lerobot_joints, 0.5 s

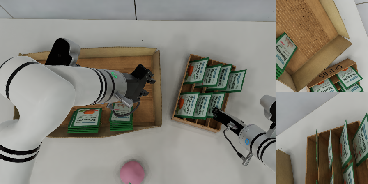R joints 13 112 -91 -82 -139 -58 204, 425 -190 72, 52 33 -79, -24 -83 -50, 2. L joints -70 -114 69 63 144 96 -265, 454 2 242, 22 -42 -88, 77 -48 42, 26. Camera 306 -3 863, 21 3 -98, 2 -100 -3
{"right_j1.pos": 13.4, "right_j2.pos": 112.3, "right_j3.pos": -91.5, "right_j4.pos": -82.3, "right_j5.pos": -139.0, "right_j6.pos": -58.0, "right_j7.pos": 204.4, "right_grip.pos": 3, "left_j1.pos": -70.0, "left_j2.pos": -114.3, "left_j3.pos": 69.3, "left_j4.pos": 63.0, "left_j5.pos": 144.2, "left_j6.pos": 96.3, "left_j7.pos": -265.5, "left_grip.pos": 44}

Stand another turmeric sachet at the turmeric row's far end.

{"right_j1.pos": 13.5, "right_j2.pos": 105.0, "right_j3.pos": -86.8, "right_j4.pos": -96.1, "right_j5.pos": -134.6, "right_j6.pos": -71.6, "right_j7.pos": 211.2, "right_grip.pos": 1, "left_j1.pos": -70.0, "left_j2.pos": -114.3, "left_j3.pos": 69.3, "left_j4.pos": 63.0, "left_j5.pos": 144.2, "left_j6.pos": 96.3, "left_j7.pos": -265.5, "left_grip.pos": 45}
